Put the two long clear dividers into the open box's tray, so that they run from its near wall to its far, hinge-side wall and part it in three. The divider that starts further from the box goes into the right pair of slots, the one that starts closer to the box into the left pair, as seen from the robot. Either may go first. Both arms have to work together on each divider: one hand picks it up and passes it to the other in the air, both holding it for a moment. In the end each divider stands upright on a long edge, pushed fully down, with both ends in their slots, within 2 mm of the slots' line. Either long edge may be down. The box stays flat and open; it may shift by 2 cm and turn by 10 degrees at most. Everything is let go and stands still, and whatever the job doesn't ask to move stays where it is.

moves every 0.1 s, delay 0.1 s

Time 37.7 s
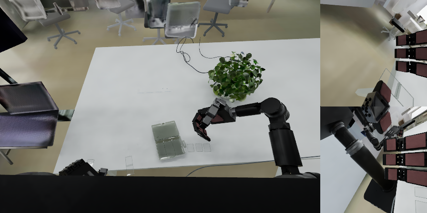C556 R542671328401487495489596475031e614649264 L388729287485564575599510511062e407654218 E500554

L500502500
L500502500
L500503500
L500503500
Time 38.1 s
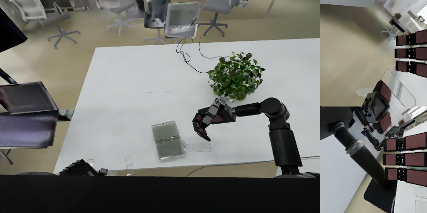C556 R542671328401487495489596475031e614649264 L388731287485564575599510511062e408654219 E500554

L500502500
L500502500
L500502500
L501502501
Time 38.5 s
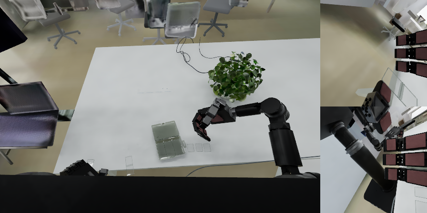C556 R542671328401487495489596475031e614649264 L388732287485564575599510511062e409654220 E500554

L501503501
L500503500e497502504
Le495502502
L500500501500501500472
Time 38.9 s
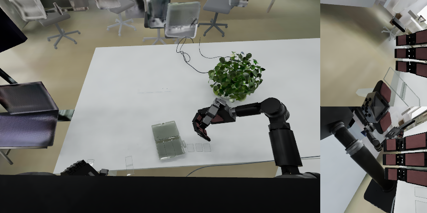C556 R542671328401487495489596475031e614649264 L389733287485564575599510511062e409654221 E500554

L500500500500501500472
hold
hold
hold
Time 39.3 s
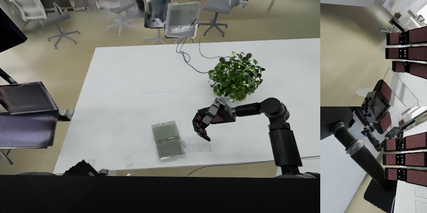C556 R542671328401487495489596475031e614649264 L389733287486564575599510510034e408654221 E500554

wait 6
R500500500 L500494501
R499500500 L500488501
R498500500 L500487500
L500487500
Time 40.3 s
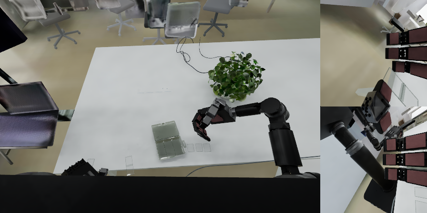C556 R542671328401487495489596475031e614649264 L389729287486564575599510510034e405655218 E500554

R498500500 L500487500
R498500500 L501487501
L501491501
R499500500 L502492503500502500500
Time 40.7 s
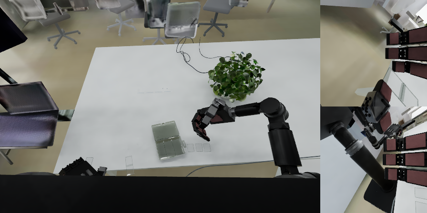C556 R542671328401487495489596475031e613649264 L389723288486564575599510510034e402655215 E500554

R498500500 L504491506500503500500
R498500500 L505491507501503500500
R498500500 L505490507500503500500
L505490507500503500500
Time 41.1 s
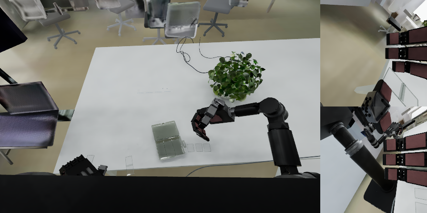C556 R541671328401487495489596475031e613649264 L391719290489564576599511506034e400655213 E500554

R498500500 L505491507501503500500
L505491507500503500500
L503494504
R499500500 L503495505500502500500
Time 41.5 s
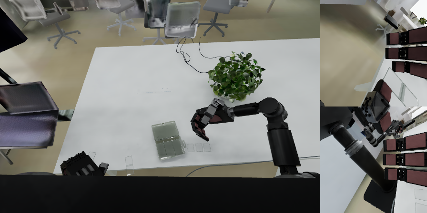C556 R540670328401487495489596475031e613649264 L393715293492564576599511501034e398655211 E500554

R498500500 L506493508500503500500
L506492508500503500500
R499500500 L506492508500503500500
R498500500 L506492509500503499500
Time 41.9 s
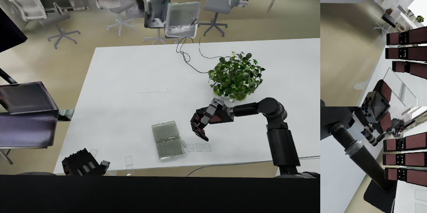C556 R540670328401487495489596475031e612649264 L395712296495564577599511497034e396655211 E500554

R498501500 L506491509500503500500
R499501500 L505491508500503500500
R499500500 L505493508500503500500
R498500500 L505493508501503500500
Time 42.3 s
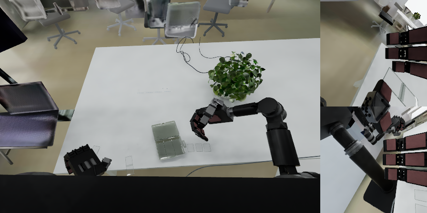C556 R539671328401487495489596475031e612649264 L398708300499564577599511492034e395655211 E500554

R498500500 L506492509501504500500
R498500500 L506492508500504500500
L506492508500503499500
R499500500 L506492508500503500500
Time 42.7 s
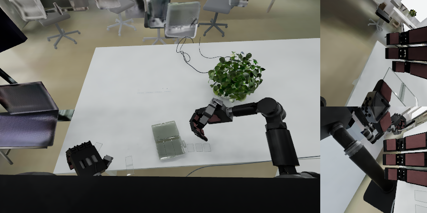C556 R539670328401487495489596475031e612649264 L401704304504564577599510487034e393655211 E500554

R498500501 L506492508500503500500
R498500501 L506491509500503500500
R498500500 L505492508500503500500
L507493507500504499500
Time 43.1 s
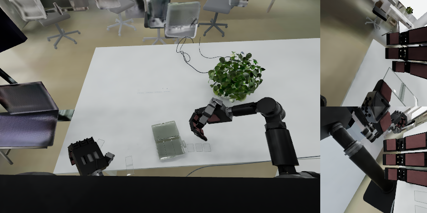C556 R538670328401487495489596475031e611649264 L404701308507564576598511482034e392655211 E500554

R499501500 L508493507500504499500
R498501500 L507493507501504500500
R498500500 L508493508501504500500
R498500500 L508493508500504500500
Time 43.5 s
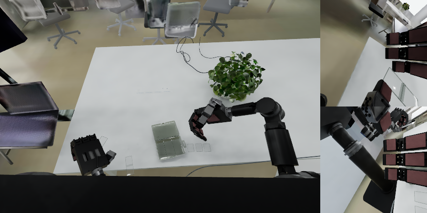C556 R538670328401487495489596475031e611649264 L407697311513564576596510476034e391655211 E500554

R498500500 L508493508500504500500
L507494507500504499500
R498500500 L508494506500504499500
R498501500 L510494505501505499500
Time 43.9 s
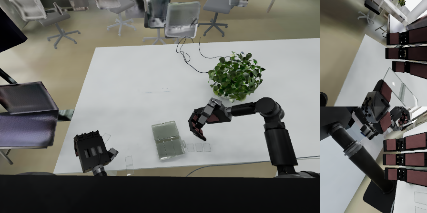C556 R537670328401487495489596475031e611649264 L411694314518563575595509469034e389655212 E500554

R498501500 L511494506501505499500
R498500500 L510495506500505500500
R498500500 L510495506501505500500
R498500500 L510494506501505499500
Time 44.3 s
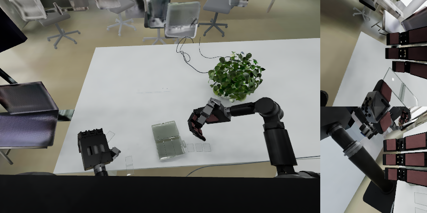C556 R536670328401487495489596475031e610649264 L415692317524563574592509462034e387655212 E500554

L506496503
R498500500 L506498502500503499500
R498501500 L511497504501505499500
R498501500 L512496504501505499500
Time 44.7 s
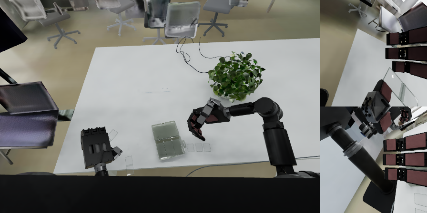C556 R536670328401487495489596475031e610649264 L419690318530562573590508456034e386656212 E500554

R498500500 L512496504501506499500
R498500500 L512496504501506499500e498499495
R498500500 L510497503500505499500e501499494
R498500500 L510498502500505499500
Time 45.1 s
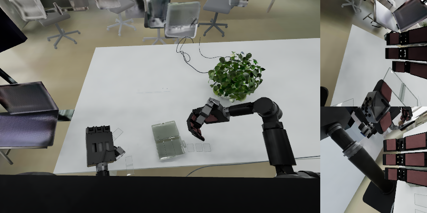C556 R535670328401487495489596475031e609649264 L425688320537560571585507448034e384655212 E500554

R498501500500500501500 L512498502501505499500
R498501500 L513498502501506499500
R498500500 L513498502501506499500
R498500500 L512498502501506499500
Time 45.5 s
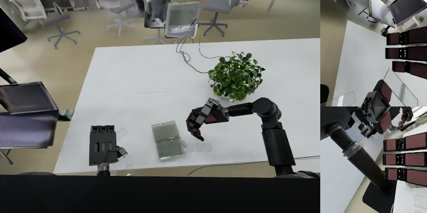C556 R534670328401487495488596475031e609649264 L430687321544559568581507441034e383655212 E500554

R498500500 L511498503501506499500
R498500500 L511498502501505499500e501499495
R498500500 L513498502501505499500e502499494
R497500500 L513499501501506499500
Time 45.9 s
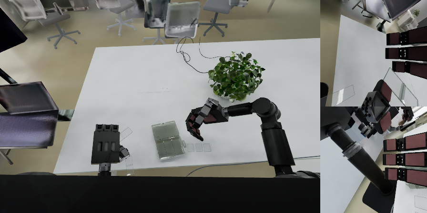C556 R533670328401487495488596475031e609649264 L436686322551557564575506434034e381655212 E500554

R497501500 L513498502501506498500
R498501500 L512498502501505498500
R498500500 L511498502501505499500
L512498502501506499500e499499496
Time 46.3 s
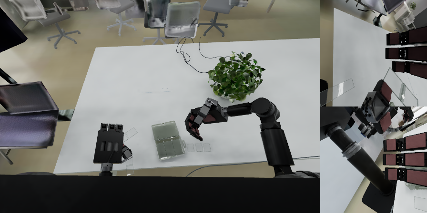C556 R533670328401487495488596475031e608649264 L442685322558554560569505428034e380655212 E500554

R498500500 L513498502501506499500e500499496
R498500500 L511499501500505499500
R498501500 L512498502501506499500
R498501500 L513498502501506499500
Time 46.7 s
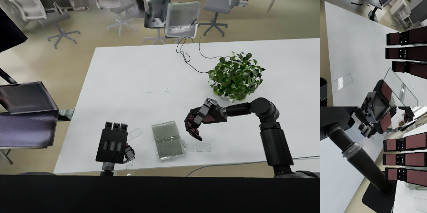C556 R532670328401487495488596475031e608649264 L447684323565553555562505422034e379655212 E500554

R498500500 L512498502501505499500
R498500500 L512498502501506499500e500500499
R498500500 L512499502501506499500e500500498
R497500500 L511499502501505499500
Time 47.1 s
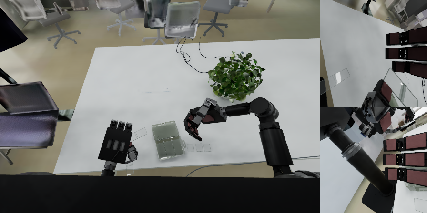C556 R531670328401487495488596475031e607649264 L453683324571550550555505417034e377656214 E500554

R497501500 L513498502501506499500
R498501500 L513498502501506499500
L511498502501505499500
R498500500 L511498502501505498500e501500501
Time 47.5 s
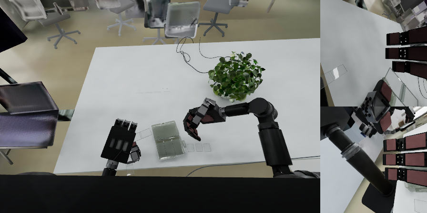C556 R530670328401487495488596475031e607649264 L459682324576549544547505412034e376656217 E500554

R498500500 L513499502501506499500e501500500
R498500500 L512499502501506499500
R498500500 L512498503501506499500
R498500500 L512498503501506499500
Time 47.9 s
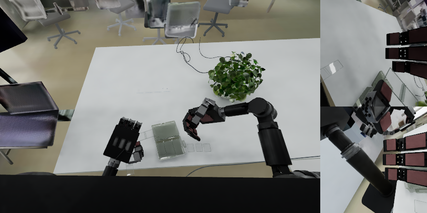C556 R530670328401487495488596475031e606649265 L465682325581546537539506408034e375656219 E500554

R498501501 L512498502501505499500
R498501500 L512498502501505499500e503501502
R498500500 L513498502501506498500e503501502
L512499502501506499500
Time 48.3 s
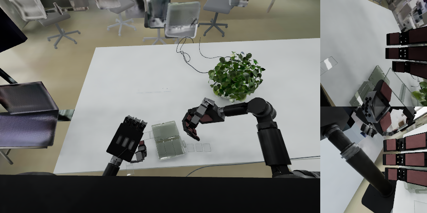C556 R529670329401487495488596475031e606649265 L471681326585544530531506405034e375657222 E500554

R498500500 L512498503501506500500
R498500500 L512498503501506499500
R498501500 L512498502501505499500
R498501500 L512498503502505499500e503501505
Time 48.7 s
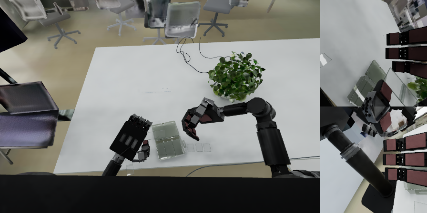C556 R528670329401487495488596475031e605649265 L476680327588542523522507403034e374657227 E500554

R498500500 L513498502501506498500e503501506
R498500500 L512499502501506500500
R498500500 L512498503501506499500
R498500500 L512498503501505499500
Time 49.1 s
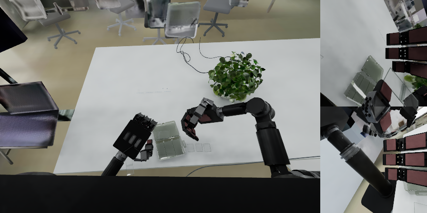C556 R528670329401487495488596475031e605649265 L482679327591540515513508401034e374657231 E500554

R498501500 L512498503502505499500e504501508
R498501500 L513498502502506499500e504501508
R498500500 L512498503501506500500
R498500500 L512498503501506499500
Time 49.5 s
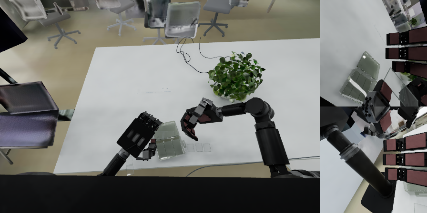C556 R527670329401487495488596475031e605649265 L488678328592538507504509401034e375657236 E500554

R498500500 L512498503501505499500
R498500500 L511498502501505499500e506500507
L510498502501504499500e506501503
R499501500 L507500502501503500500
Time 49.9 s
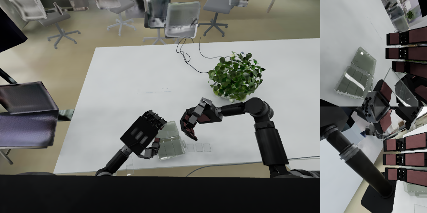C556 R526670329401487495488596475031e604649265 L493677329593536500496510401034e375657242 E500554

R498501500 L507499501501504499500
L507499502501503500500e505500503
L507499502501503500500e508501498
R499500500 L506499501
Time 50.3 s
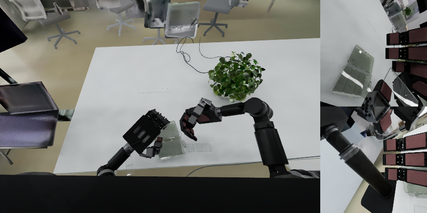C556 R526670329401487495488596475031e604649265 L496677329594535495491511401034e377657245 E500554

L505499502501502500500
L505499501500503499500
R499500500 L504500501e505501499
L504500501501501500500e508502495
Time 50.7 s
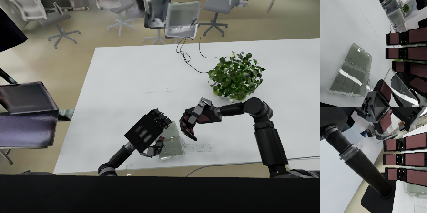C556 R525670329401487495488596475031e604649265 L499676329594534492487512402034e378657247 E500554

L503500501501502500500
R499500500 L503500501
L503500501e506501496
L503499500500501499500e507501494
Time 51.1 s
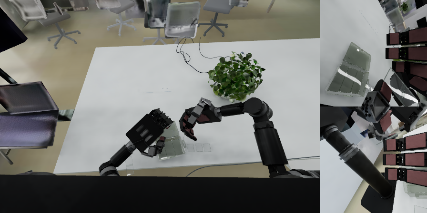C556 R525670329401487495488596475031e604649265 L500676330594534491485513402034e379657247 E500554

L502500501
R499501500 L501500501500501500500
L502499500
L502500501501501500500e507501495
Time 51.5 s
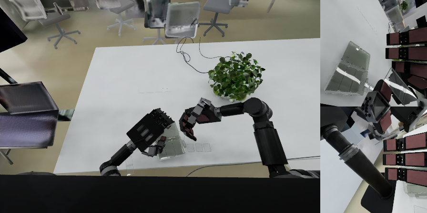C556 R525670329401486495488596475031e603649265 L501676330594533489484513402034e381657246 E500554

L502500501e508501494
L502501501500501500500
R499500500 L503500500
L502500501
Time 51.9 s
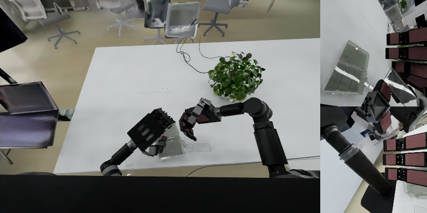C556 R525670329401487495488596475031e603649265 L502676330594533487482513402034e383657246 E500554

L502500501501501500500
L502499500
Le505501495
Le505501494
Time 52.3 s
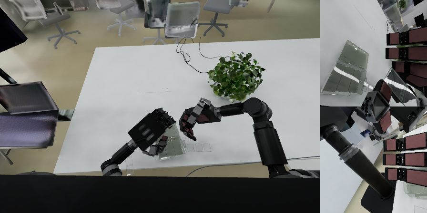C556 R525670329401487495488596475031e603649265 L503676330593533486481514403034e383657247 E500554

hold
hold
hold
hold
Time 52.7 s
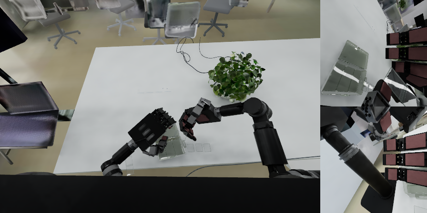C556 R525670329401487495488596475031e603649265 L503676330593533487481514403034e384657245 E500554

hold
R496503497501500499500
R492506495503500499500
R492506495503499499500
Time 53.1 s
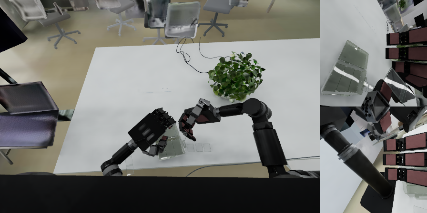C556 R523671328401487495489597477031e603649264 L503676330593533487481514403034e384657245 E500554

R493506495502499498500
R496503497
R496502497
R495503496500500501500
